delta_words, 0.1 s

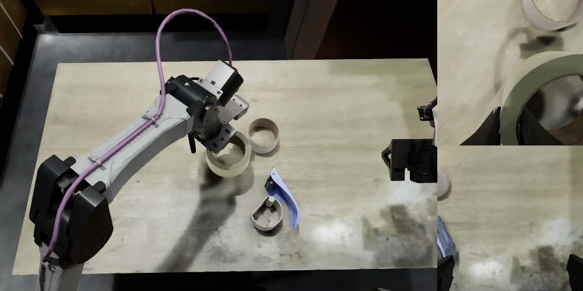R 347 555 221, -3 88 47, 100 2 2, 89. L -9 704 325, 16 97 17, 73 0 -68, 14. Camera 818, 0 92 40, 100 0 0

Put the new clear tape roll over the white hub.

R right 0 tipaway 0 open 1 L right 17 up 53 near 35 tipaway 2 ccw 2 tipleft 1 close 14
